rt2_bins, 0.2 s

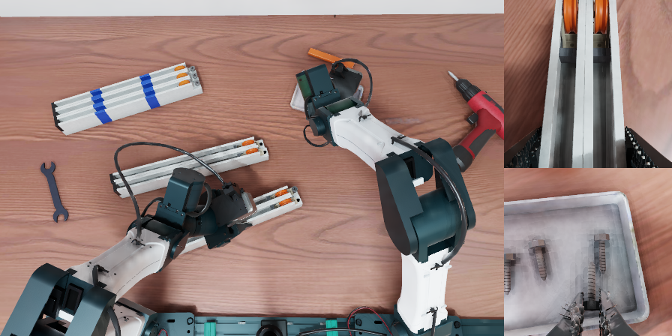R 475 -152 40, 55 -30 -78, -43 -90 4, 11. L 229 65 41, 26 -66 -70, -93 -37 0, 42. Camera 21 10 900, 34 4 -94, 1 -100 -4

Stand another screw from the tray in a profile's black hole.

0 112 133 137 150 145 116 255 128 128 128 128 128 128 255
